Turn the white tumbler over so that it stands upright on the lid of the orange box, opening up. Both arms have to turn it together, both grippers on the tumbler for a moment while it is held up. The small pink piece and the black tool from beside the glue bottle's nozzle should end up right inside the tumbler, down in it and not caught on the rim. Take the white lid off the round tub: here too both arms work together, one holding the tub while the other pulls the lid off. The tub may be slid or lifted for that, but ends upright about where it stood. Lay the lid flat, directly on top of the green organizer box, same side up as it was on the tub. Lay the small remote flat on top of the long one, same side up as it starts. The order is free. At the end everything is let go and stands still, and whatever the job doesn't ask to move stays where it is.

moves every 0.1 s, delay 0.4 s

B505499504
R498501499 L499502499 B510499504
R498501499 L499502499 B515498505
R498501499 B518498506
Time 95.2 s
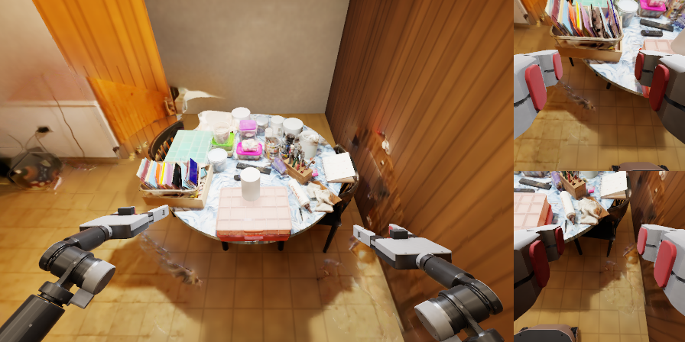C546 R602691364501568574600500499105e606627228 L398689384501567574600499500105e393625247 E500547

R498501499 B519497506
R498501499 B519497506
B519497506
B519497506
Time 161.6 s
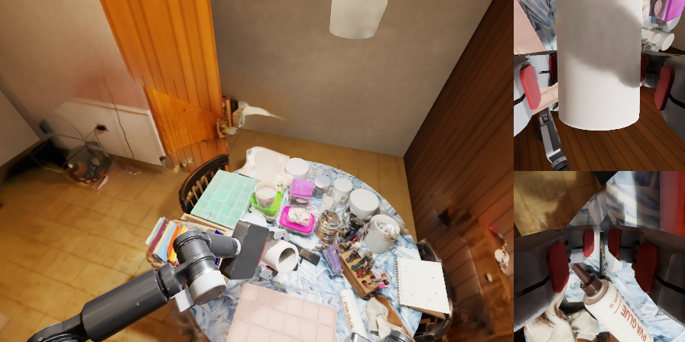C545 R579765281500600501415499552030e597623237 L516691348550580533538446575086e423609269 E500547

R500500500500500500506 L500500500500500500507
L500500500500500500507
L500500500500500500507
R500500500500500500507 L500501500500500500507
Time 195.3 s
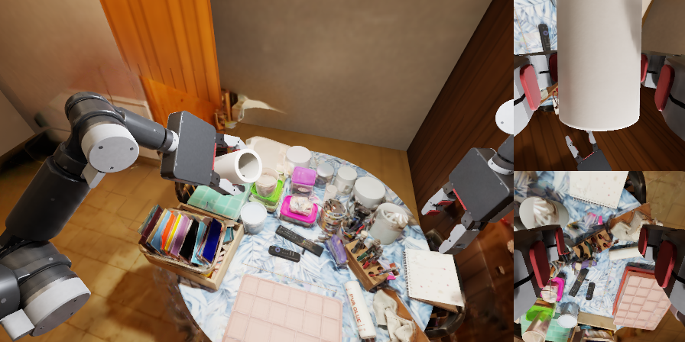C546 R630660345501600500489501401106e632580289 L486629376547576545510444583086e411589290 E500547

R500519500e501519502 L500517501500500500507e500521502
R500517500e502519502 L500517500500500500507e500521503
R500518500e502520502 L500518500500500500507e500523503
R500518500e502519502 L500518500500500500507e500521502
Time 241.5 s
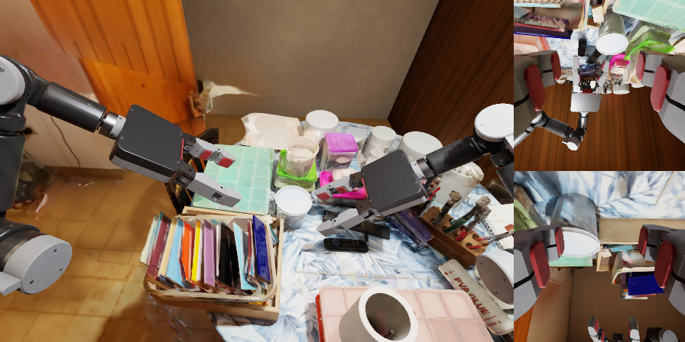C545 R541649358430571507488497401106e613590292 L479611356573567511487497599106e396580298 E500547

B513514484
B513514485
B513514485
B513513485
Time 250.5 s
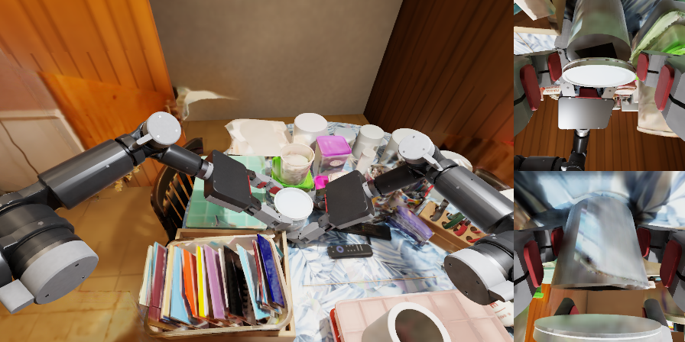C546 R527673366430571508487499401087e602588298 L518649366574567510489497599100e419570300 E500547

R501502500e503519496
R500507501e501512499 L499506500e508496501
R500505500 L500506499e511489500
R502504495e501505499 L500499498e510490500
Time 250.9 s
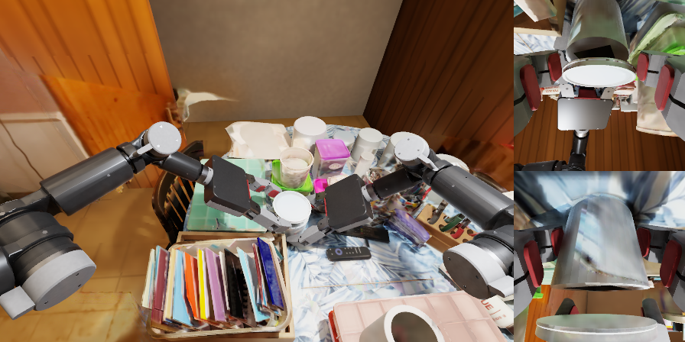C545 R526675360431572507488499401087e601585295 L517651360574567511488497599100e417572294 E500547

R501499498e503518495 L503493499
R501505499e502514498 L500502499e509495500
R501505499 L500504499e515489499
R502500497e501506498 L502498498e513490499
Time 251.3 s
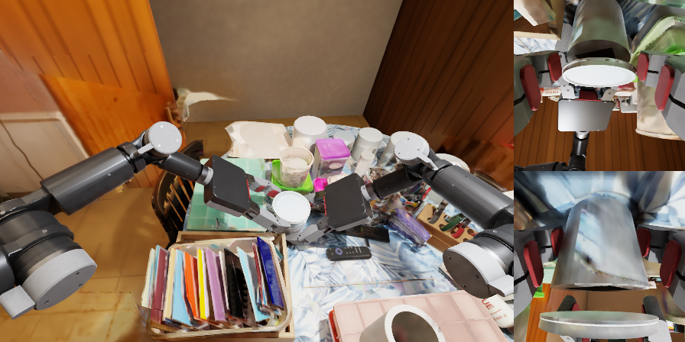C545 R526675361430571508488499401087e601585295 L516651360574567511487497599100e417572294 E500547

R500497499e504521494 L503494500
Re503516496 L499504498e509497500
R501503499 L500504498e514491498
R501497499e501506498 L503497497e511491499
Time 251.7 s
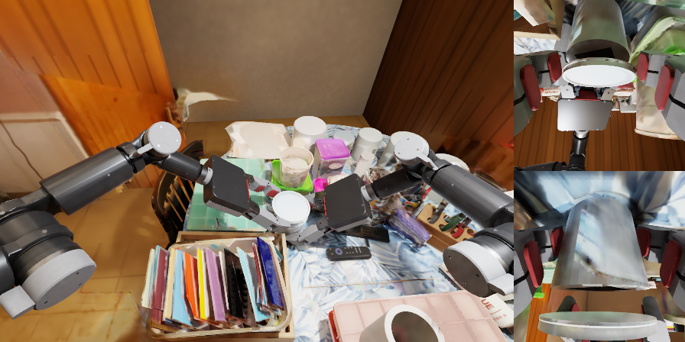C545 R526675361430571508488499401087e601584295 L516651360574566512487498599100e417572294 E500547

R499495500e503517495 L504494498
R499500503e502514498 L499505498e509495501
R499501502 L499505500e513489500
R499496501e501506499 L500500499e511491499
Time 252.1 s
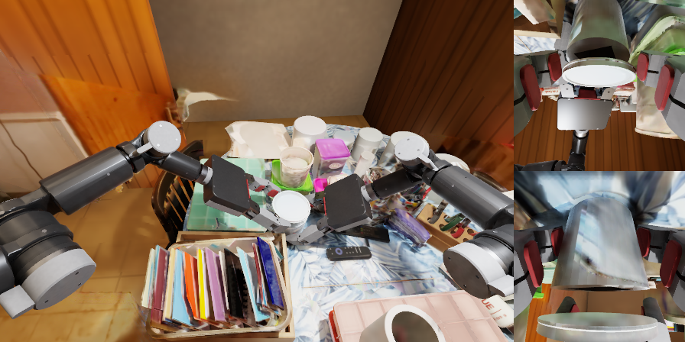C545 R526675360430571507488499401087e601585295 L517650360574566511487497599100e417572294 E500547

R499496501e503516496 L502497498
Re502513497 L499502500e508497500
L499503500e514489499
R500496500e501506498 L501498499e511490499
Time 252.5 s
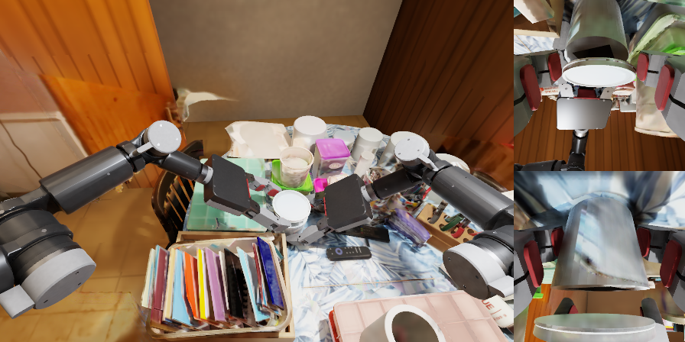C545 R526675360430571508488499401087e601585295 L517651360574566511487498599100e417572294 E500547

R499494500e504518495 L503495499
R500498501e503515497 L497507498501502502500e509496500
L499503499e513491498
Le512494497
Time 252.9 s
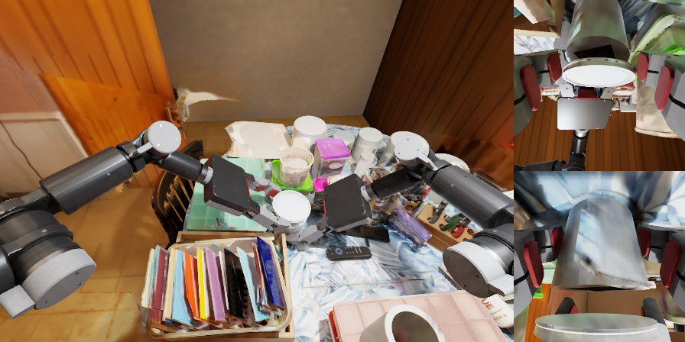C545 R526675360430571508488499401087e601585295 L517650360574566511487497599100e417572294 E500547

R499495500e502510497 L503495499
R499497500e503514496 L501501496
L501506496e508490501
R500498501 L499503497e508487501
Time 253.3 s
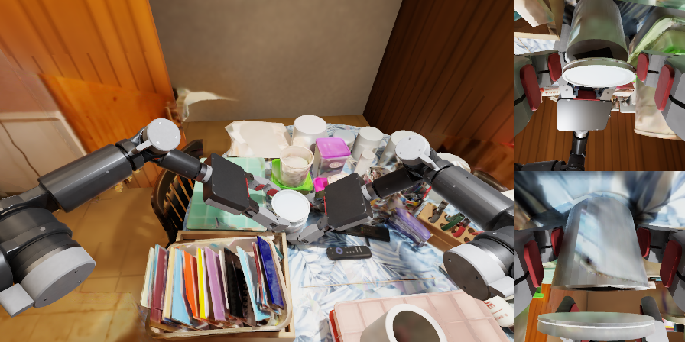C546 R526676355430571508487499401087e601588288 L516653355574567511488498599100e416573289 E500547

R499497501 L500501497e509493499
R499495501e502508498 L501498499
R499497500e502512497
L499504501e506492501
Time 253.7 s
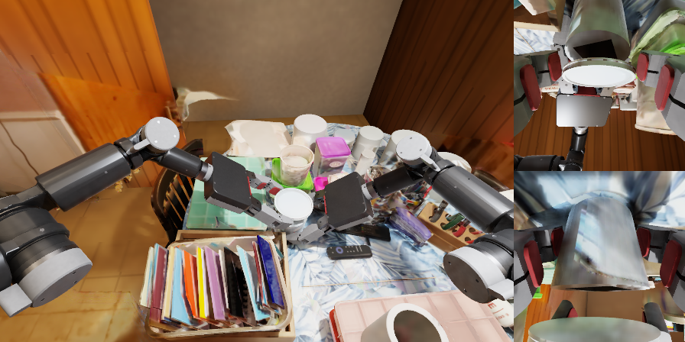C546 R526675355430571508487499401087e601589288 L517651355574566510488498599100e415573290 E500547

L498502500e506488501
R500495500e502505499 L500496500
R500497501e502510498
L499505500e505493501
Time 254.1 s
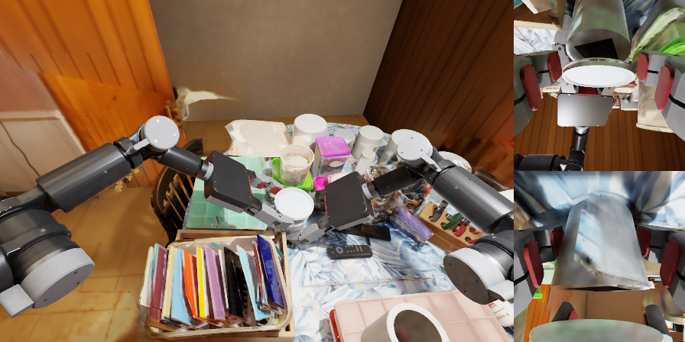C546 R526675355430571508487499401087e601589287 L517651354574567510489498599100e416574289 E500547

Le506489501
R499495500e502507498 L500497499
R499497500e503511497
R500502501 L500503501e505492501
